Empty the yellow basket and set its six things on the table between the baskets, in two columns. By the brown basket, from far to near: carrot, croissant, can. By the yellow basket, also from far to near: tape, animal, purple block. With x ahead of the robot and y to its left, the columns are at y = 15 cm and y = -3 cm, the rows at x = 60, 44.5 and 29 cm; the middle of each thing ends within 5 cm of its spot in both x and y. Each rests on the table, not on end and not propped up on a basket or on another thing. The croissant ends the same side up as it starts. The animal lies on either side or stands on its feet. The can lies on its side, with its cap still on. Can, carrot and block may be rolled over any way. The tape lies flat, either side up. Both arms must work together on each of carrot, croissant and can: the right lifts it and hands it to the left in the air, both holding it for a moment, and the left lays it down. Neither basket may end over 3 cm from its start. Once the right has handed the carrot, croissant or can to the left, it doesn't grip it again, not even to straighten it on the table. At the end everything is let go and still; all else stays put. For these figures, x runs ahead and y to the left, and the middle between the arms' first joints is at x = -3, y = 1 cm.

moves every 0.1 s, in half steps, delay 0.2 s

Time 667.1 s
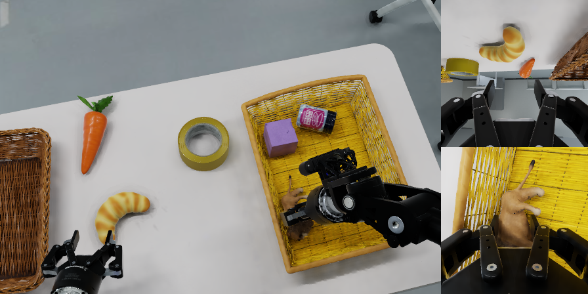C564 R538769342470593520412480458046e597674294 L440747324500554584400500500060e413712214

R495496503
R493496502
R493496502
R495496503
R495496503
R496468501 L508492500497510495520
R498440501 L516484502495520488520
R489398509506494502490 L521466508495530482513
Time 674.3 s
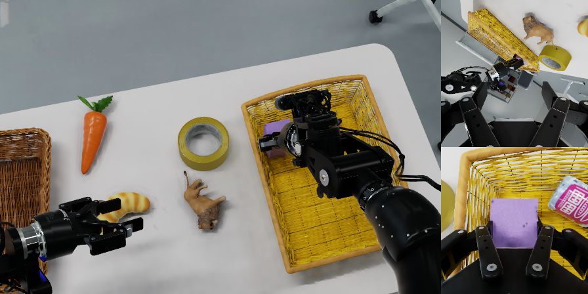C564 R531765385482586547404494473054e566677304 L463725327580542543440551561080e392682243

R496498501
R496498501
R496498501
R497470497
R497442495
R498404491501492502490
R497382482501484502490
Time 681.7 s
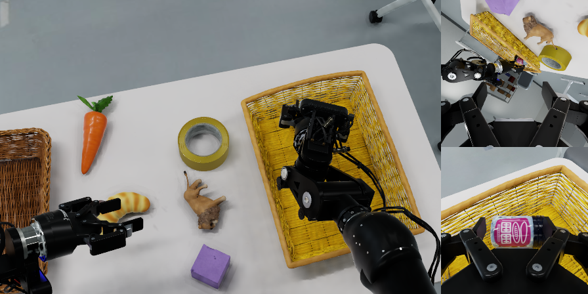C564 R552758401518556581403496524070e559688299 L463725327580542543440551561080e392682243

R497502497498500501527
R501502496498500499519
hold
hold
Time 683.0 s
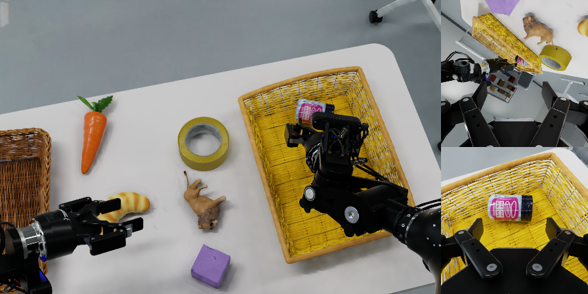C564 R553754381503568573400497507086e588677298 L463725327580542543440551561080e392682243

R532528378459464499500e564436472
R526524385459466499500
R521522388457468498500
R515514400463474498500
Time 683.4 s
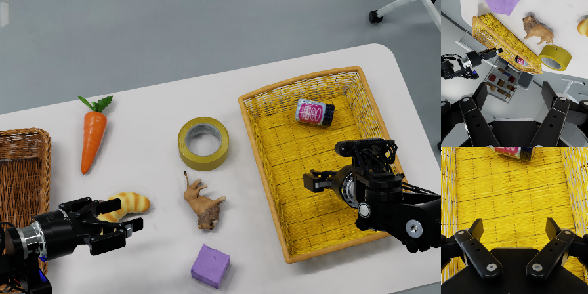C564 R558759359488585551401495485086e603667292 L463725327580542543440551561080e392682243

R516506413469480498500
R513502431484488498500
R513500446
R510500457
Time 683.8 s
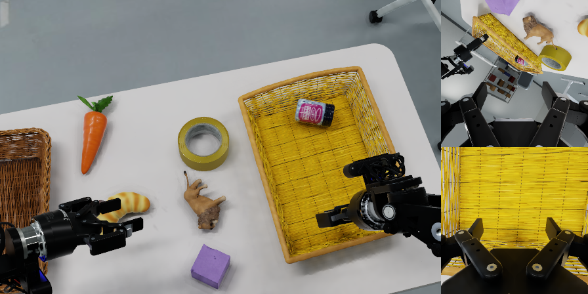C564 R561762339482595527405491469086e608661289 L463725327580542543440551561080e392682243

R510504463
R508502473
R508502473
R507502475
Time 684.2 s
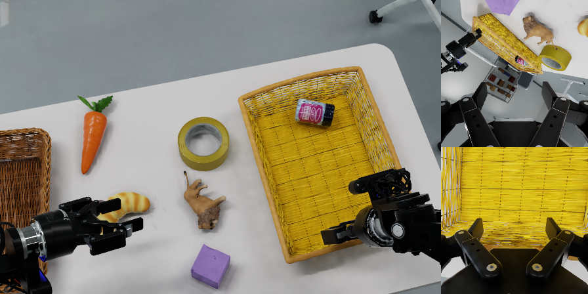C564 R563762331482595526406491468086e611659285 L463725327580542543440551561080e392682243

R507504475
R507504475
R507504475
R505504481
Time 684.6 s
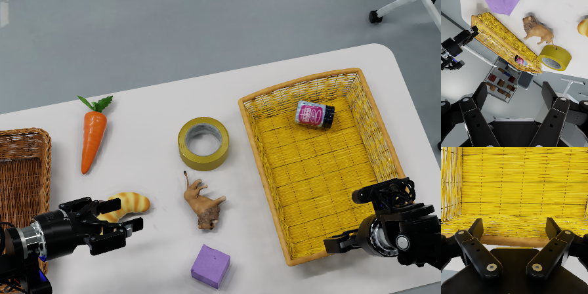C564 R564762327482595527406491468086e613658283 L463725327580542543440551561080e392682243

R504504485
R503502490
R502502494
R501504496
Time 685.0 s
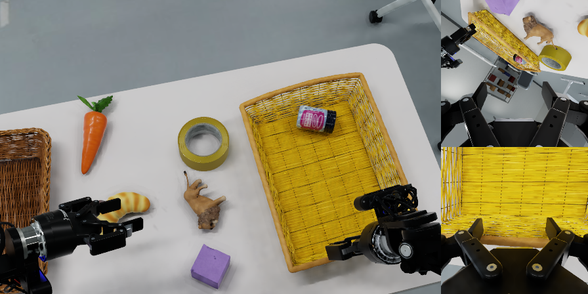C564 R564762325482595526406491468086e614657282 L463725327580542543440551561080e392682243

R501504496
R501504496
R501504496
R501504496
R501502496
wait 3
R495492526
R489482553
R475472603517510505500
R468470628533518507500
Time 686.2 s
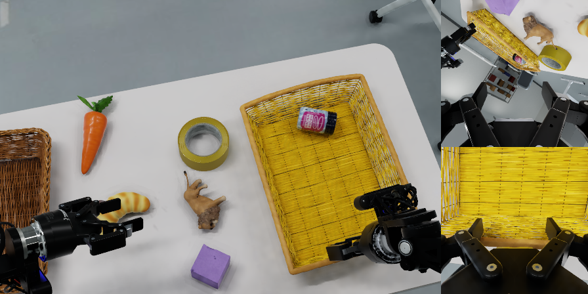C564 R565762326483595524405491469086e613658283 L463725327580542543440551561080e392682243

R468482638542524507500
R466492644546528507500
R467502640542532505500
R466502638540532507500
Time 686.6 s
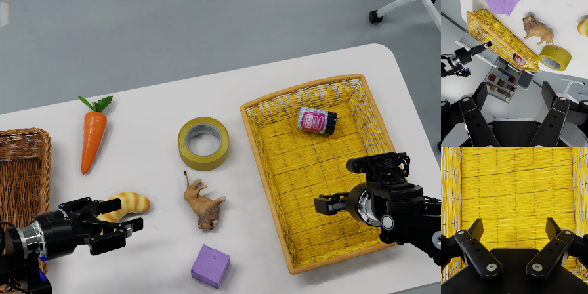C564 R560757352485586549402493481086e607663289 L463725327580542543440551561080e392682243

R467496632538532506500
R471494625534532503500
R475494597524524503500
R478494571518518503500
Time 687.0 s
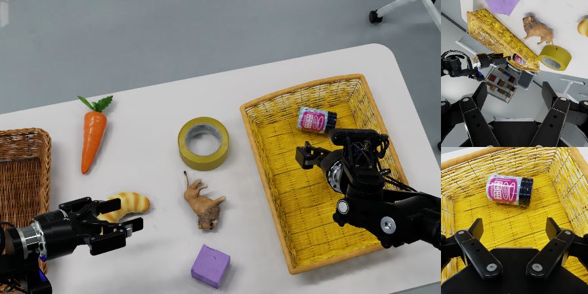C564 R555757380497568573400493502086e593675296 L463725327580542543440551561080e392682243

R487490540510510501500
R489492516
R498492508
R498494506
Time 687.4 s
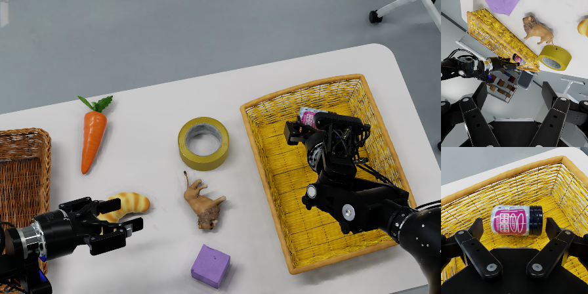C564 R552757391505561579401491512086e580682299 L463725327580542543440551561080e392682243

R497494503
R497494503
R497494503
R496494505
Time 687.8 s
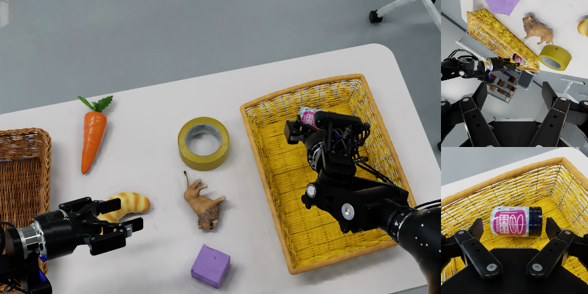C564 R552757391505561579401492512086e580682299 L463725327580542543440551561080e392682243

R498494506
R499496504
R497496503
R497496503
R498502506
R500506508
R500510506
R501512504
R500514506
